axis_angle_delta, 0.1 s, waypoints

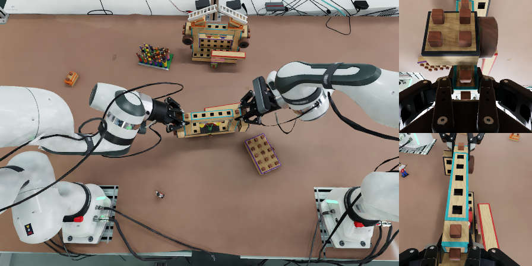R 326 -81 178, -7 71 -70, 99 12 3, 32. L 302 120 189, 8 -71 -70, 99 12 -1, 32. Camera -49 58 1044, 33 1 -95, 1 -100 -1

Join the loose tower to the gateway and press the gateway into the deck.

right position: -0.9 0.2 0.2; rotation: -0.47 -0.53 -0.71 1.1; gripper: 0.0
left position: -0.6 0.5 -0.2; rotation: -0.06 -0.51 0.86 1.1; gripper: 0.0
